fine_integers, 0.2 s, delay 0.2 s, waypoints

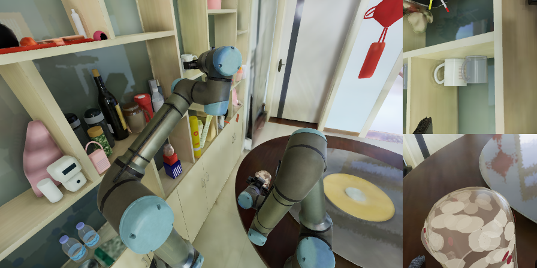R 459 -177 71, 80 -38 -46, -53 -81 -26, 87. L 431 159 828, 87 46 -17, -47 89 0, 87. Camera -338 -2 977, 82 19 -55, 17 -98 -9
45904,-17710,7071,24457,-9484,15924,8748,43103,15878,82835,-4178,17085,3576,8700

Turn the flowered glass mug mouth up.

45003,-17731,4272,23758,-5224,15729,8738,43106,15789,82808,-4092,17174,3601,8698
